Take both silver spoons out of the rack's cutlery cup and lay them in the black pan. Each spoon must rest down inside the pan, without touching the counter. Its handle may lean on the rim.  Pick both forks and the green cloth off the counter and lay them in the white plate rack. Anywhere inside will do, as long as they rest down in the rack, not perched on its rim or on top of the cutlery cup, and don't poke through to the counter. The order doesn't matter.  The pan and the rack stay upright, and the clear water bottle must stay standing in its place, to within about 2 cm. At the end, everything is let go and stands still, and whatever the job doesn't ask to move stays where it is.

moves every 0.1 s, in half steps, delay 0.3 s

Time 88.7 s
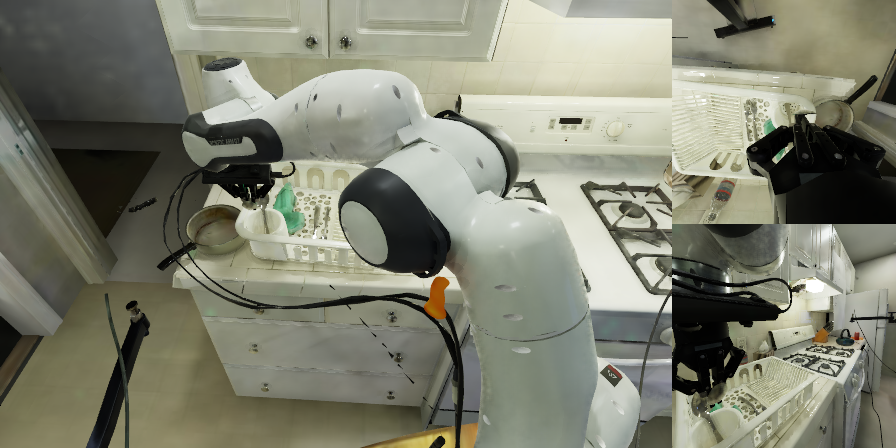C545 R453657425500600504400500500009e529565333

R498502503
R498502503
R498502503
R498502503
R472510513508500499491
R446520523518502499491
R402536540533504500491
R370550555543504501491
R354568563550506501491
R347578570552506503491
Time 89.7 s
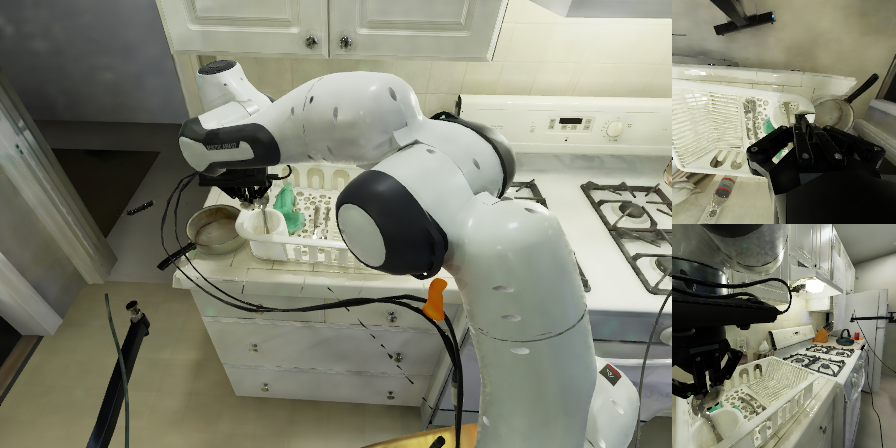C545 R451657426501600508400501500009e527566333

R363602573549504503491
R381618577546504503491
R414634573537502501491
R439642567532500502491
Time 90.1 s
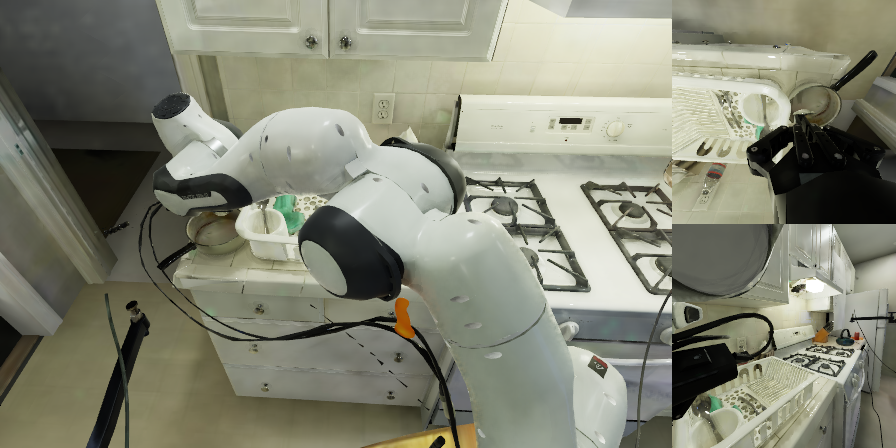C545 R432666432503595530400502503009e516576333

R458624556523500503491
R470600548518498504491
R475568539512498504491
R476544530510498503491
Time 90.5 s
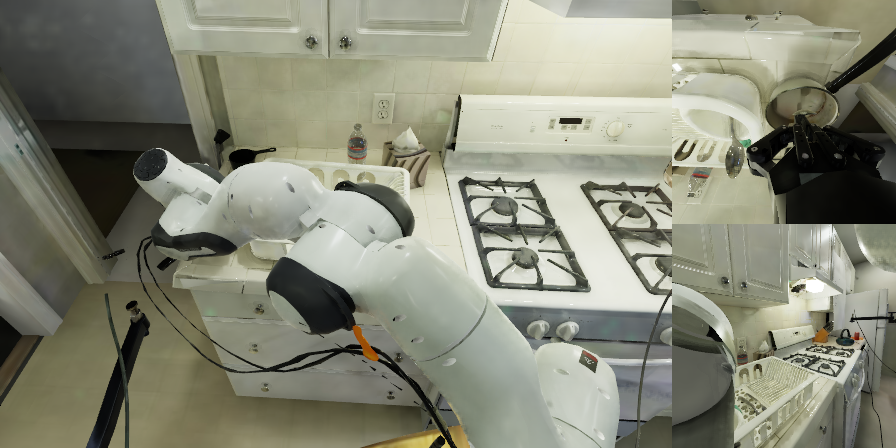C545 R421686438505589546400502505009e506593334

R479526524509498505491
R482518519506498505491
R486512514506500505514
R489508514505500504513
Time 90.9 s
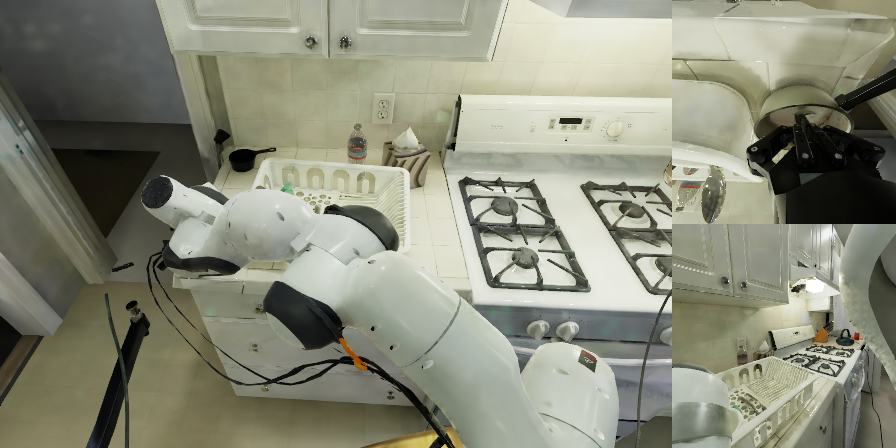C545 R419697442505586550400502505009e503605336

R490506513505498504513
R490506510
R493508509
R494508508
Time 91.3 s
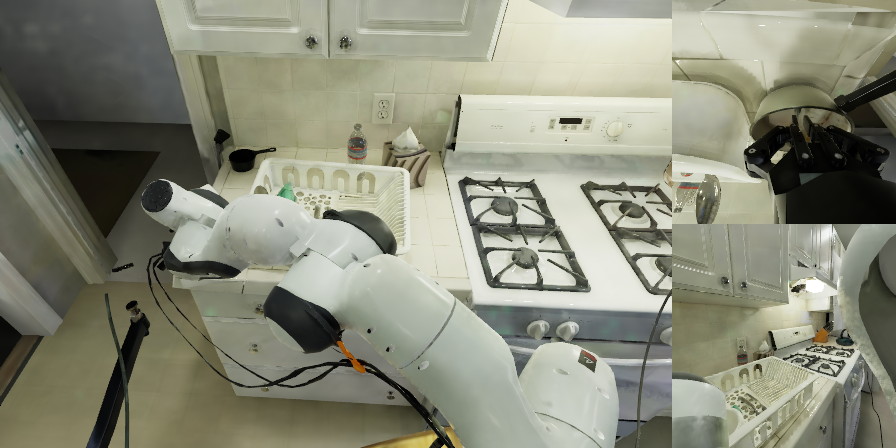C545 R419698443504585552400502506020e502607336

R495508506
R496506505
R498504503
hold
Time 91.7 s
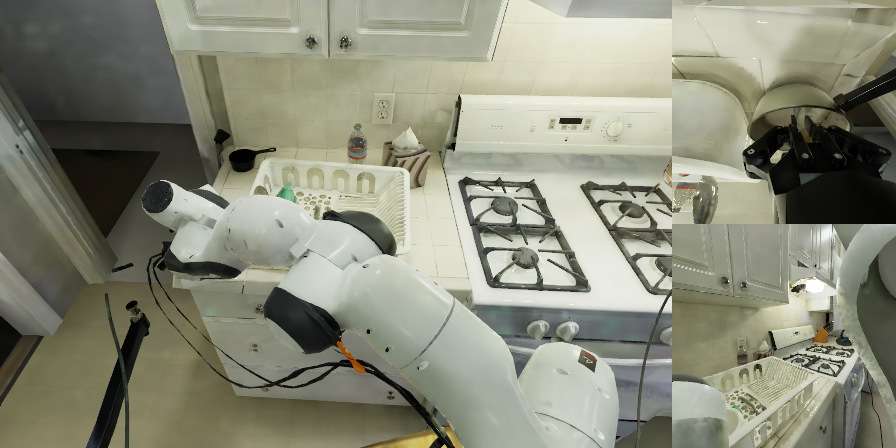C545 R418699443503585553400501505022e502608336

hold
hold
hold
hold
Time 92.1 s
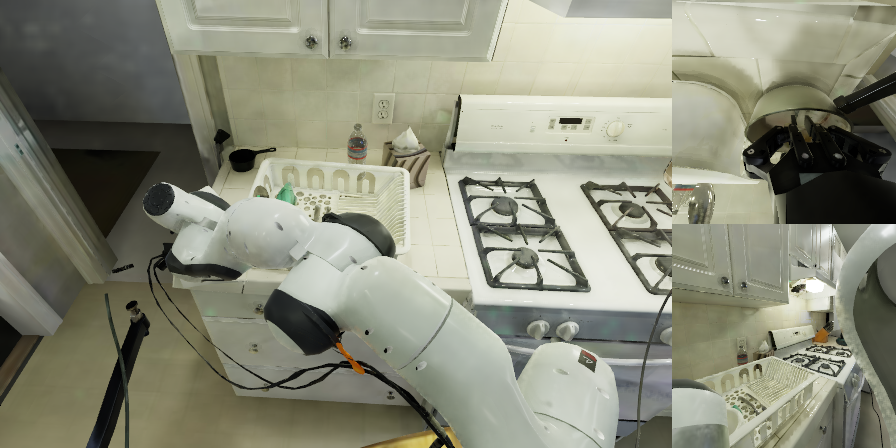C545 R417700444503585553400500504022e502609336

hold
R502472494
R501444486
R506400477
R514364466
R543348468501496493511
R572344470501494488511
R614366473504488482521
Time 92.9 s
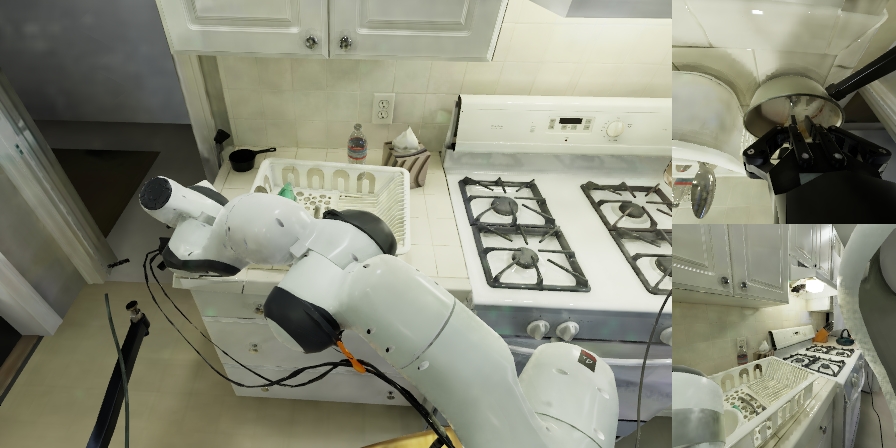C545 R416695445501584555400499504022e502607336

R643390470506482479512
R659424460507478478520
R665450447509474479511
R645472436505476481514
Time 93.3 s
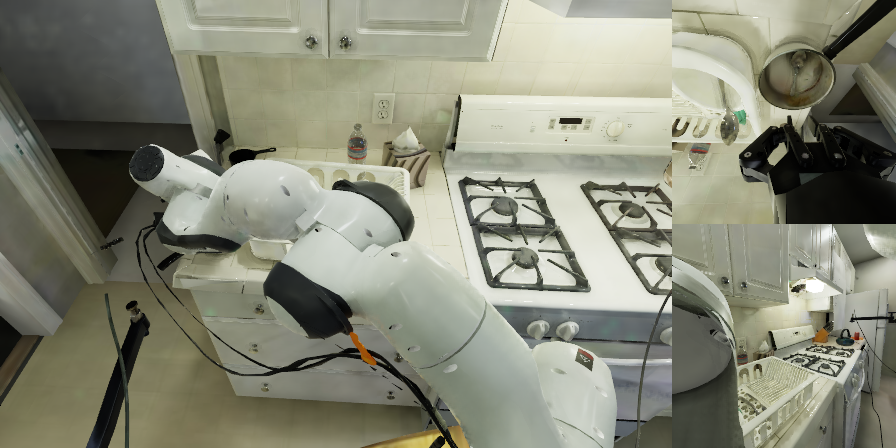C545 R421670447501580560400501501040e506589331

R621484430501482486505
R592490432499488492506
R566490440498490496500
R547492450497492498500
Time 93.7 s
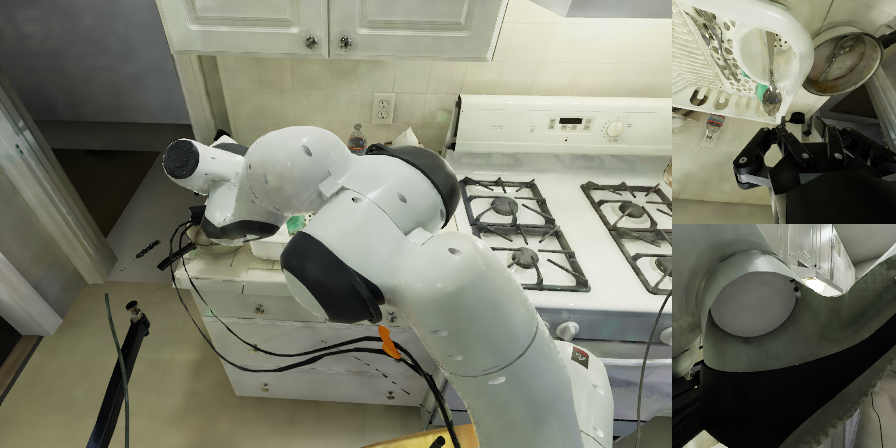C545 R441660448502574568401512491058e514572326

R535492459497494498500
R524494466
R518494471
R513494474
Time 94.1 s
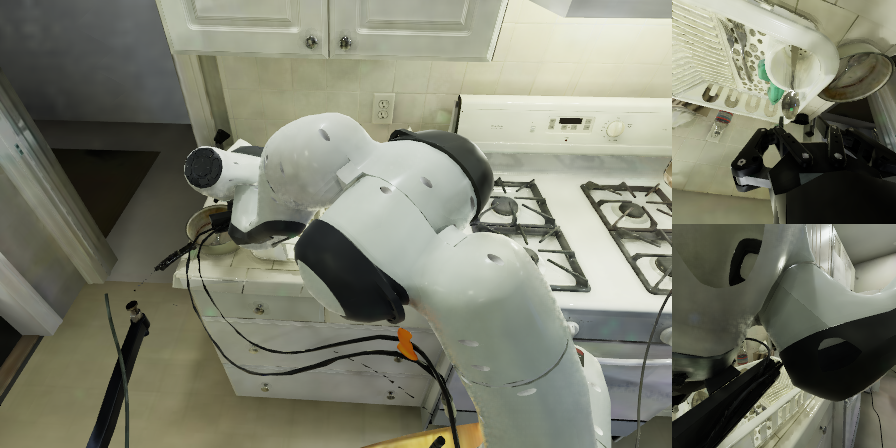C545 R450660444502573569402515486062e519565322

R510494477
R510492477
R508492481
R507494485
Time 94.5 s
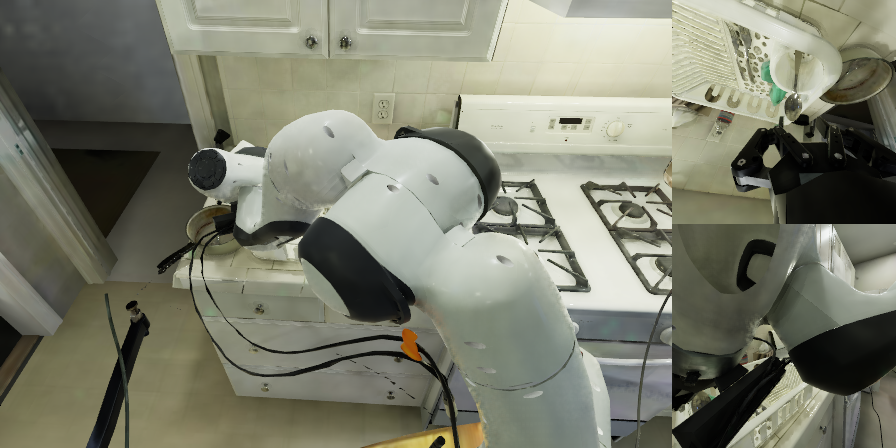C545 R451660442502573569402516485062e520563321

R505496491
hold
hold
R499502504
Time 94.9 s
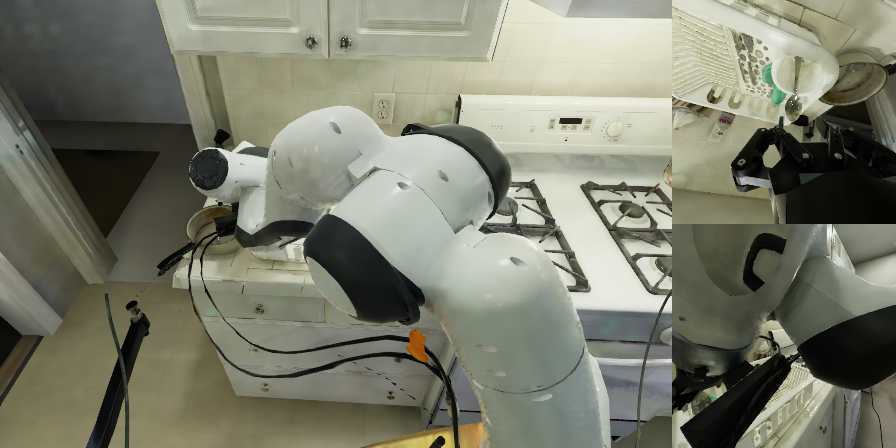C545 R452659440501573568402515485062e521561319

R496502505
R496502505
R496502505
R496502505
R496502505
R496502505
R496502505
R498518522502502501500
R499536537
R501554554500502503500
R501568567499504504500
R500572571499504504496
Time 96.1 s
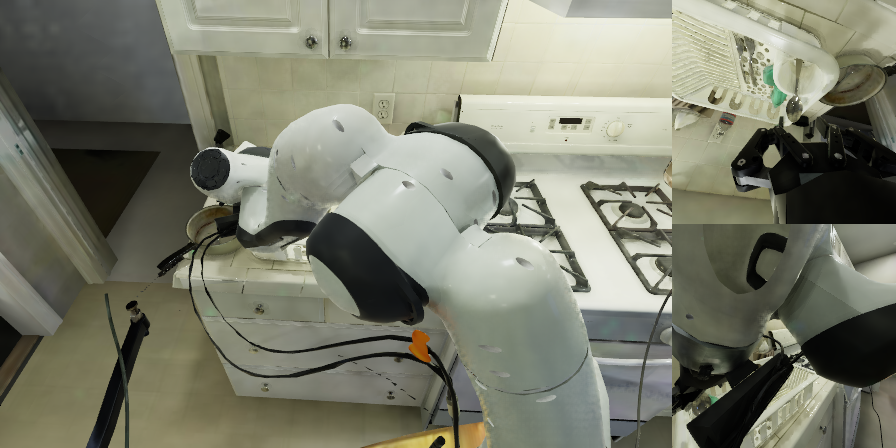C545 R453659440501574568402515485062e521562320

R495570570498504506500
R489558555498504506495
R485546544498502506500
R485532532
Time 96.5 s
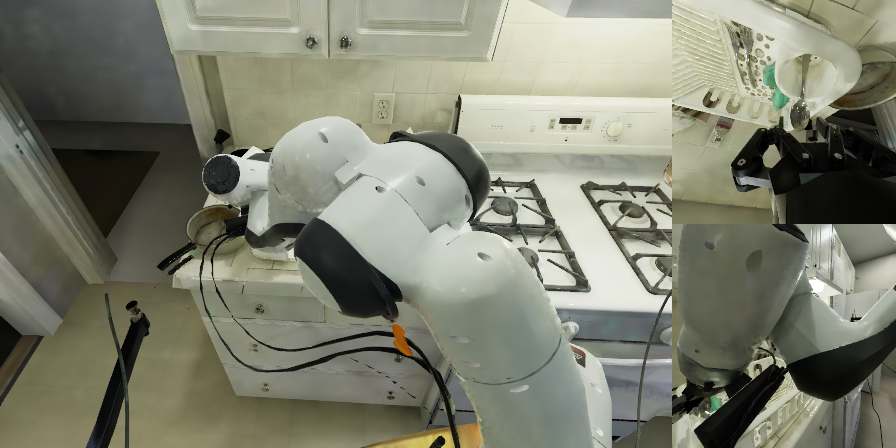C545 R455667447502573568402515486059e518567324

R486522524
R489516517
R492512514
R492506507
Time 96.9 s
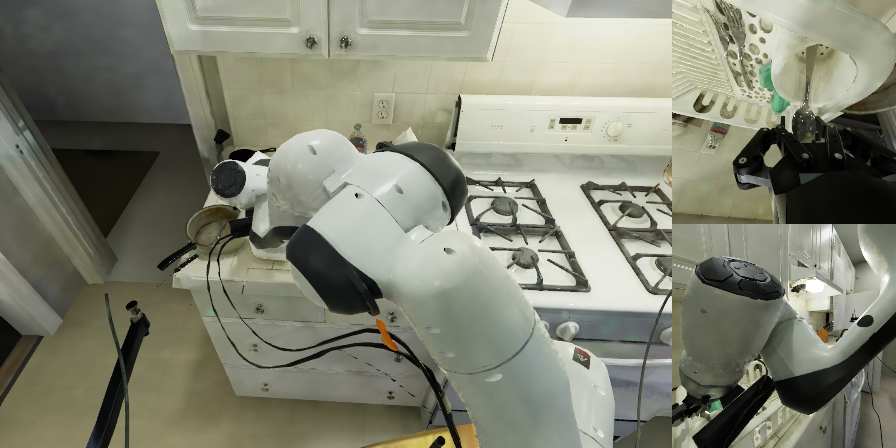C545 R455674453501573568402514487057e515573329

R493500499
R494500498495502503460
R494500498495502503460
R496502499495502503460
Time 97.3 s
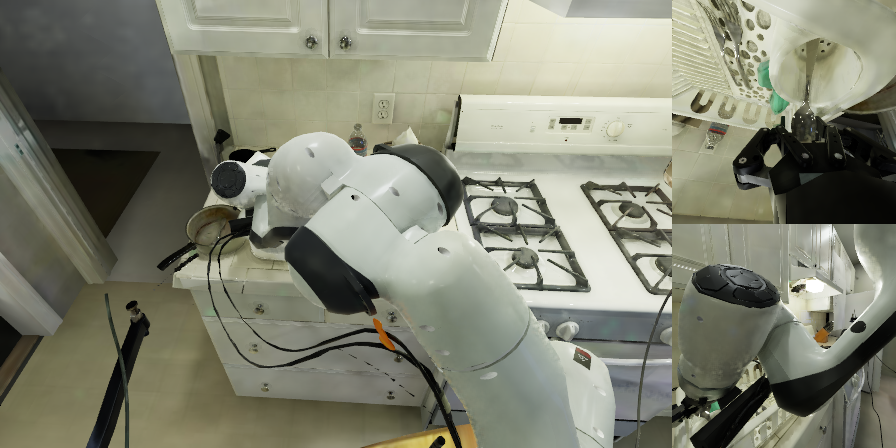C545 R454674454501573569402514487057e514575330

R497502498496502502460
R498502499496502502460
R498502499496502502460
R500502500497500500460
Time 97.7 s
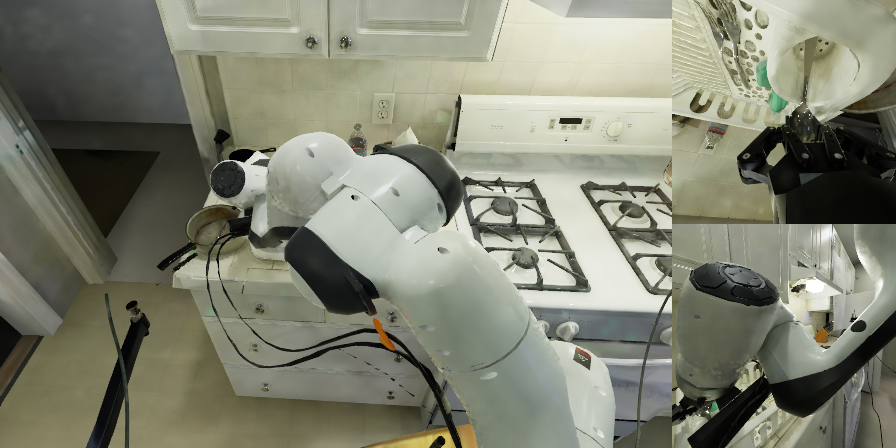C545 R454674454501573569402513487041e514575330

hold
hold
R504500498
R504500498
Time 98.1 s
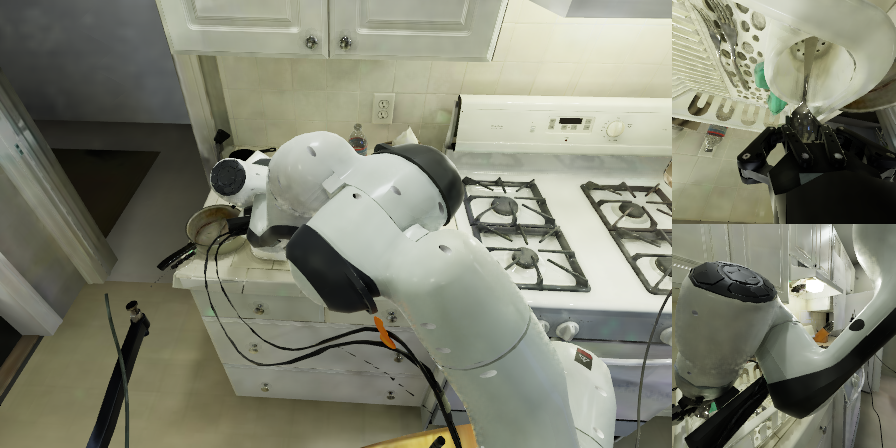C545 R453674454500574568402512487041e515575330

R503476505
R503450510
R502414514496502502490
R500386516492502507490
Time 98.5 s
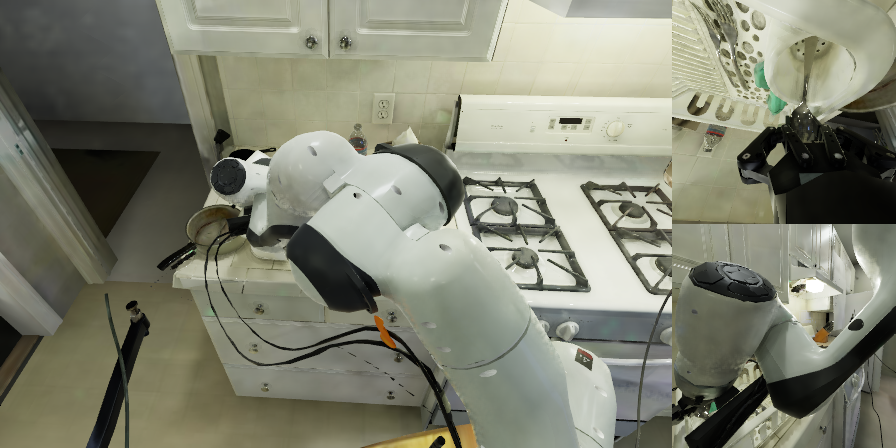C545 R453674454500574568402512487041e515575330

R501372511489502511490
R502370507486500514490
R504392501486500512490
R504416498488500508490
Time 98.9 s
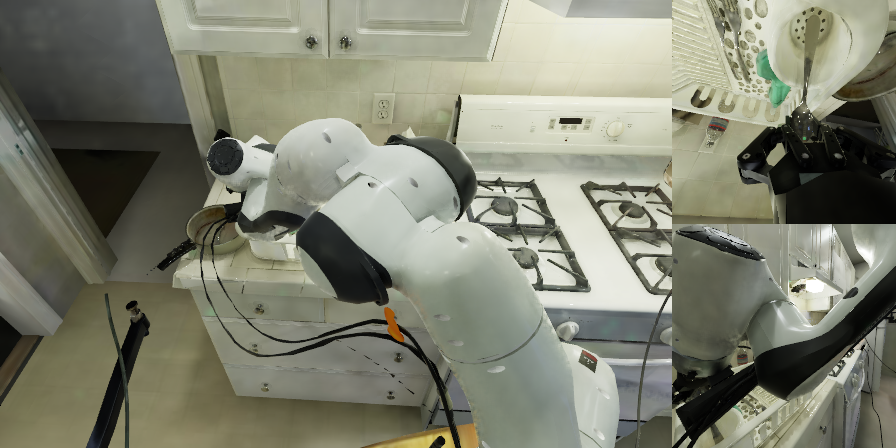C545 R452664457499576566401510487041e519571331

R502446494492500507490
R499466494493500505490
R501482496495502503490
R501488498
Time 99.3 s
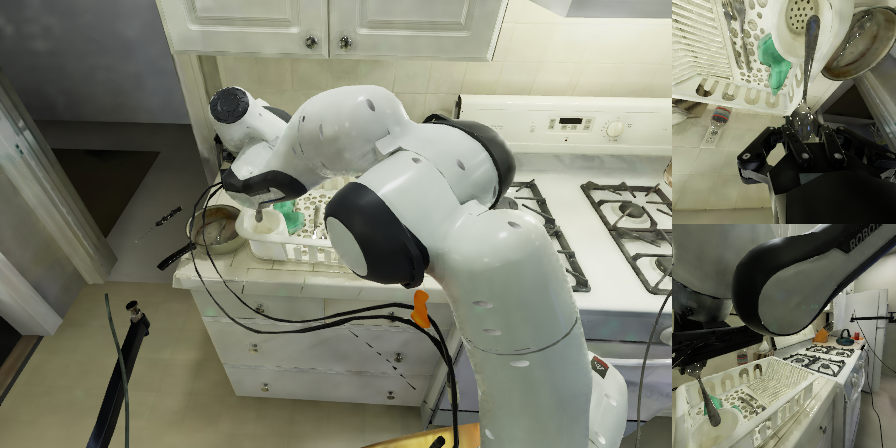C545 R453648458495579561401503487041e526565331

R504492501
R504494501
R504496501
R504496501
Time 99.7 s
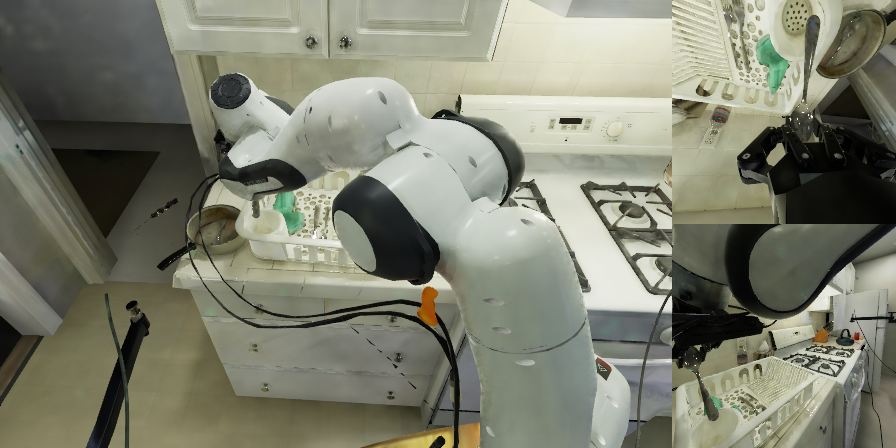C545 R452644457492581558401500487041e528564331

R504496501
R504496501
R503496500
hold
hold
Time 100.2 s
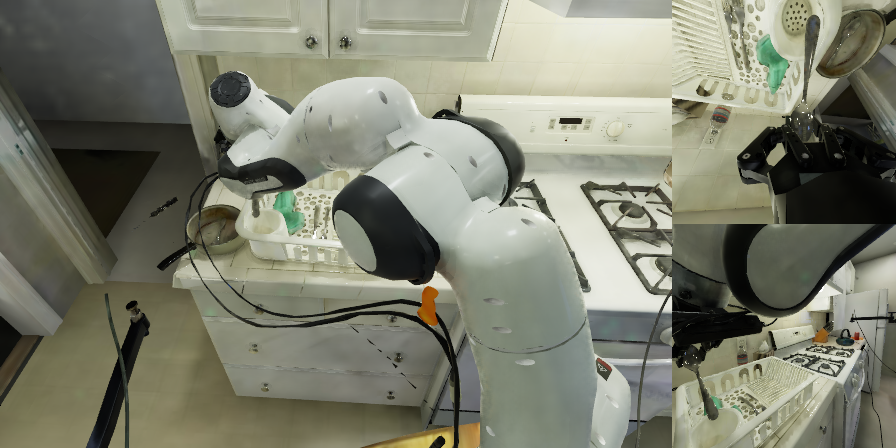C545 R452644457493581558401500487041e528564331

hold
hold
hold
R476506486502474481490
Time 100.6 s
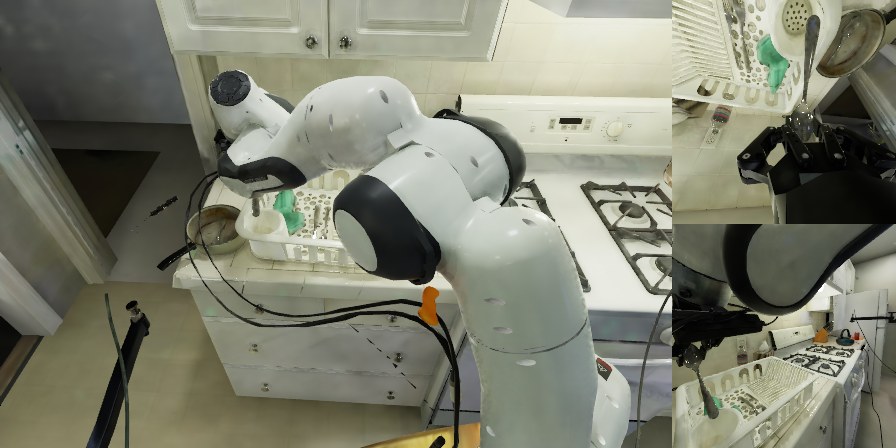C545 R453643457493581558401500487041e528564331

R450512473503448461490
R423518459506422441490
R404520454509408431490
R399526461511400425490
R400532469512396420490
R409542479512394420490
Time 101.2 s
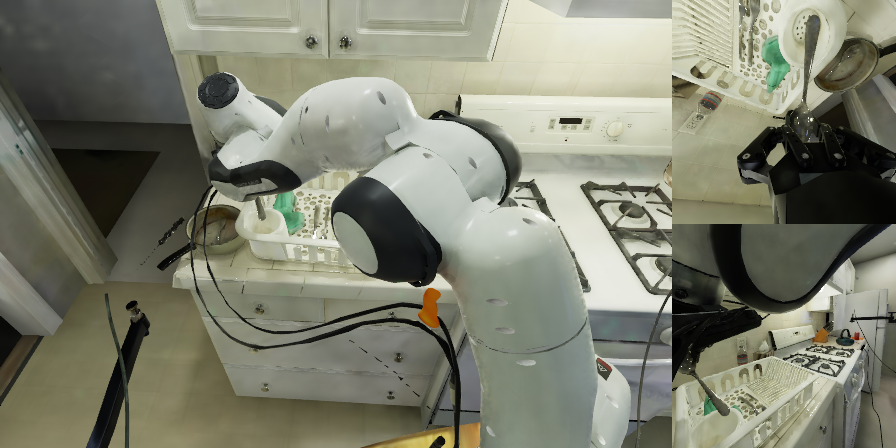C545 R447644452493582556409518463041e527564330

R416550490512394420490
R429558500511394422490
R437564506511394422490
R444572512508394422490
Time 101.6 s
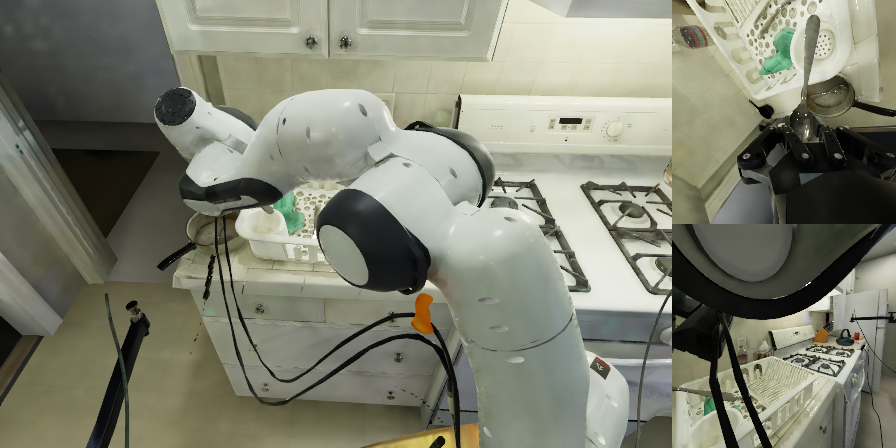C545 R433648443495583556453548426041e523568330

R452578516508394422490
R460582522507394424490
R465586525507394424490
R466594527506394425490
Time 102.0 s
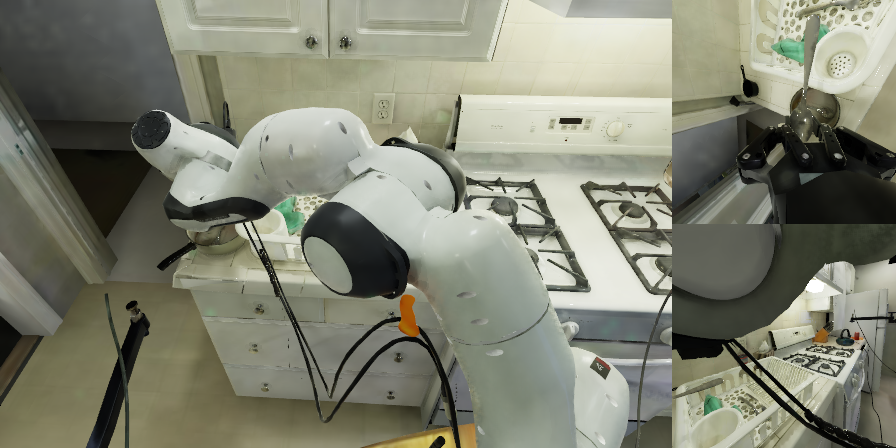C545 R426656440498582556519556419041e518574333

R466598527504394424490
R466616527504400427490
R468630528505404433490
R472628529504430452490
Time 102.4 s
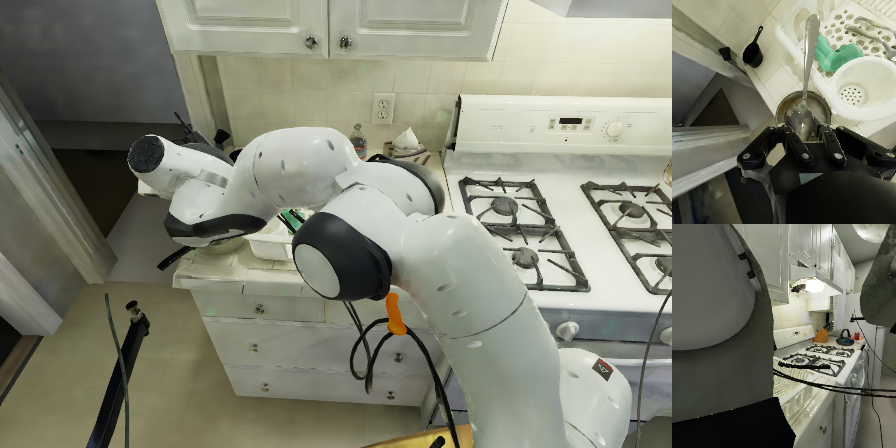C545 R422668441500582557576537447041e514583337

R476618530504452470490
R478590528504472485490
R477566525504480495490
R477542523504486501490
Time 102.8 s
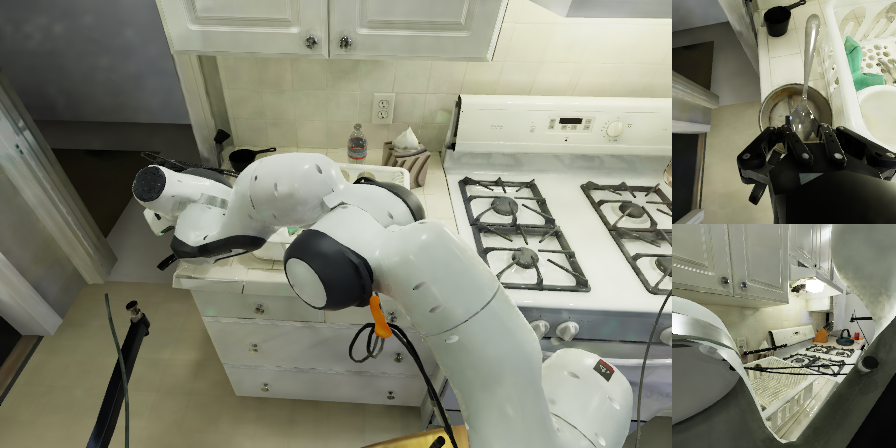C545 R421685442503582557599507485041e511594340

R478530521505490504490
R479520517505492504514
R480516515503492505508
R482516514503492505508
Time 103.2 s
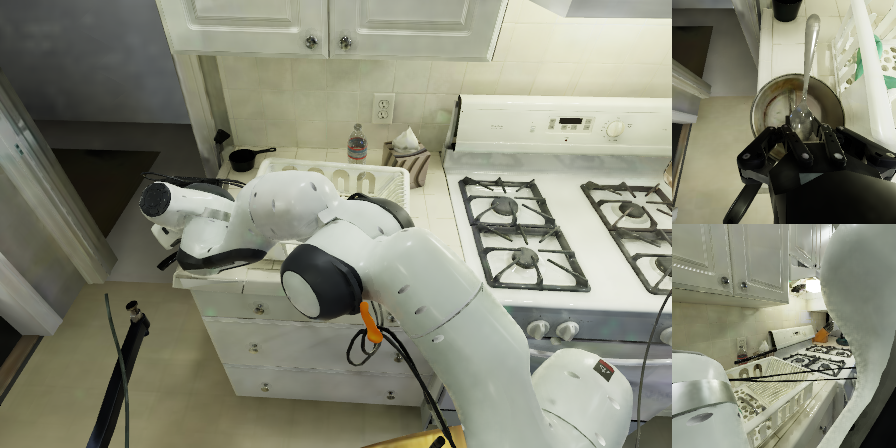C545 R420694443504582557600500493041e509602342

R484516510503494505500
R484518510503494505500
R485518509503494505500
R487518507503494505500
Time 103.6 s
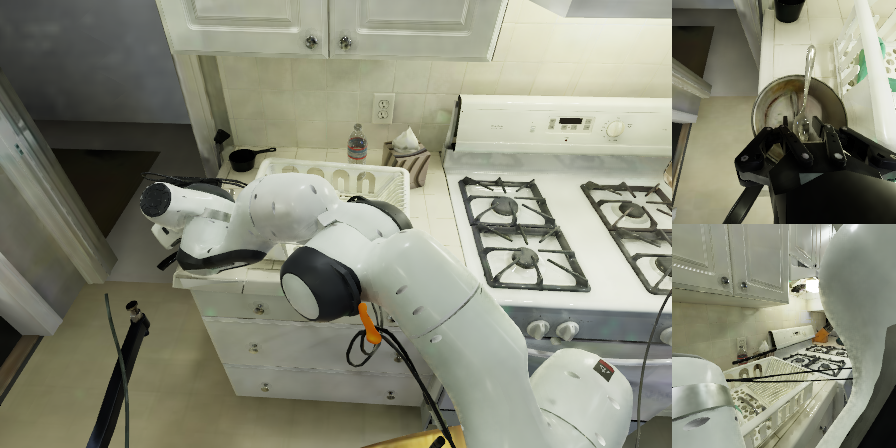C545 R420694444504582557600500494049e509604342

R491512505
R495506503
hold
R498494499
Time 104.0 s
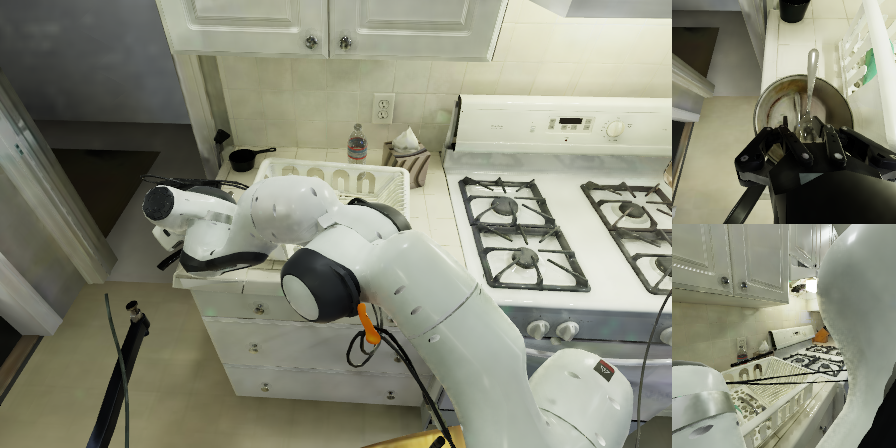C545 R418696445501581559600501497049e509605343

R500494497
R500498497
R502498497
R504500498
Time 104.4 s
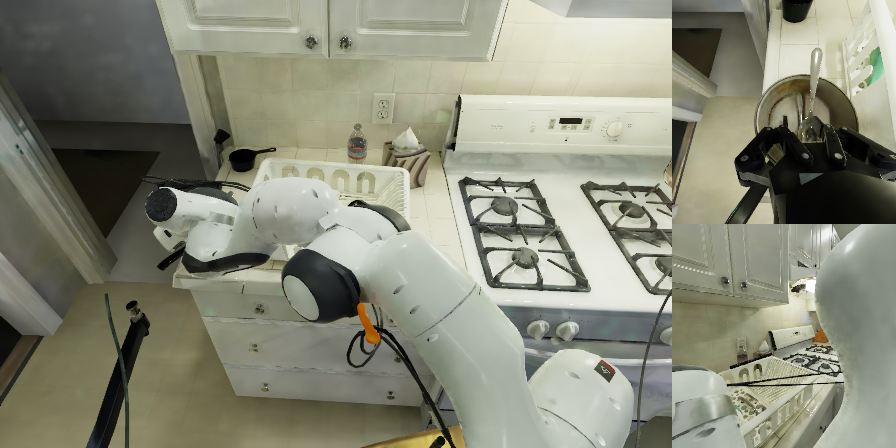C545 R418697446500581559600502498049e509606343

R504500498
R504500498
R502500497
R502500497
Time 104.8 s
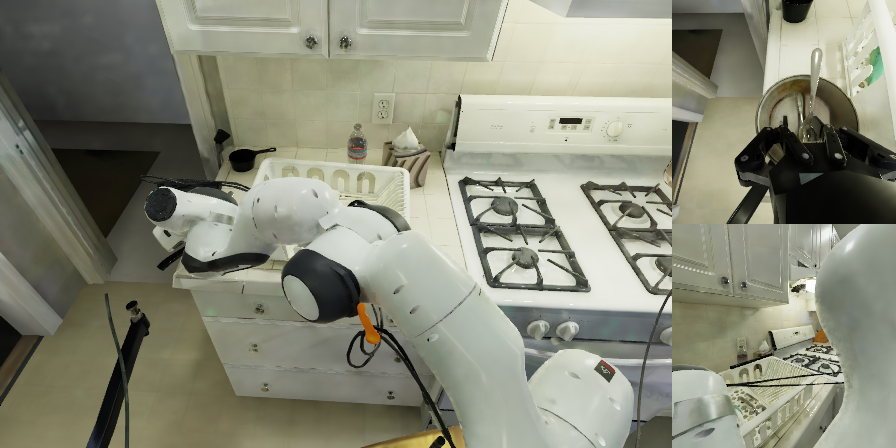C545 R418697446500581559600503497049e509606343

R504500498
R502500497
R502500497
R502500497
R502498497
R503498500
R503496500
R503496500
R501466488
R501436480
R500396464
R501368450
R505374445
R509392443495504496500
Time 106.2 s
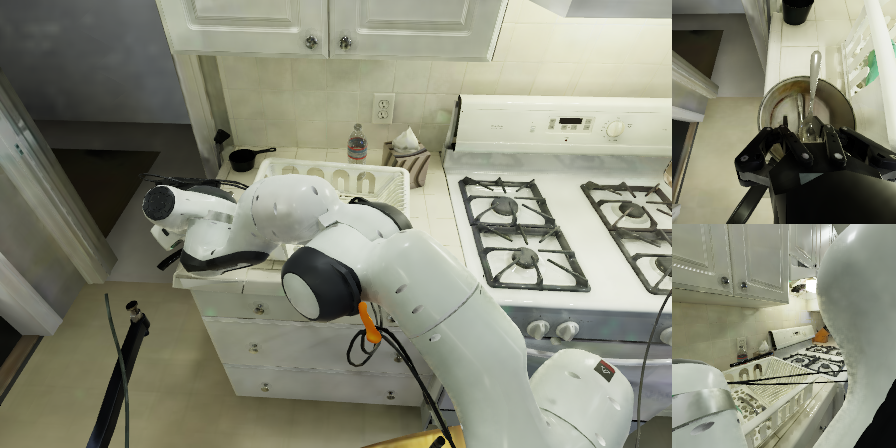C545 R417693445499581559600503497049e509603342

R513428452494504495500
R514456460492502497500
R511480470491502498500
R509492476493502499500
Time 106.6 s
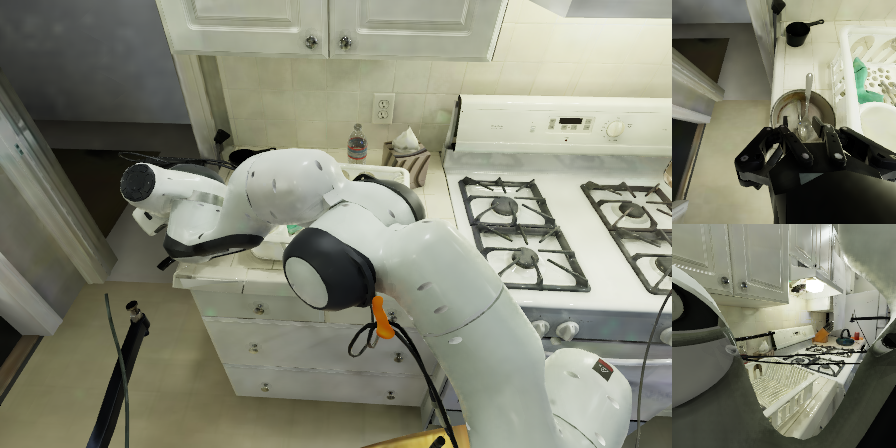C545 R415674440499579561600503498049e511590338

R506498482493502499500
R504502485493502499500
R501502488493502499500
R501502488493502499500
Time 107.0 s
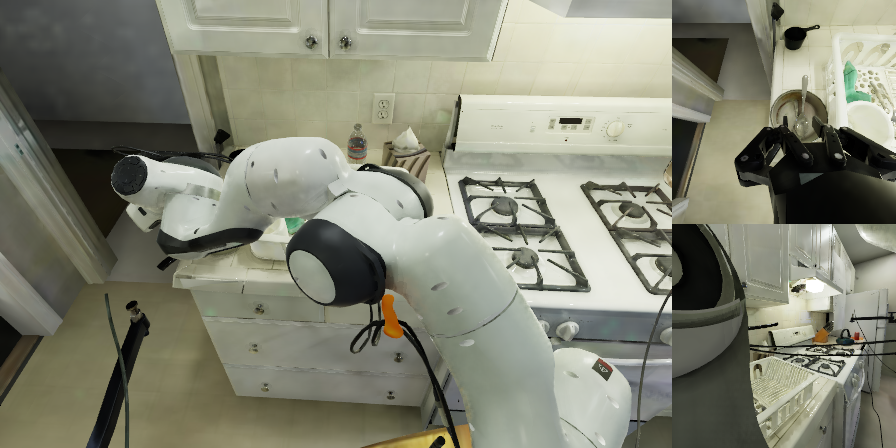C545 R416669437500579561600502498049e513585336

R500500490494502501500
R500500490494502501500
R501500493
R501500496
